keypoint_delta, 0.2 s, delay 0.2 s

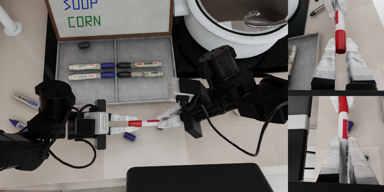R 39 550 142, -82 55 -17, -3 26 96, 13. L -27 554 139, 94 31 10, 2 25 -97, 15. Camera 684, 0 94 35, 100 0 0

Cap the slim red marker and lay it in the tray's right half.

R497498500499501511500495485 L511499500500496512501503483
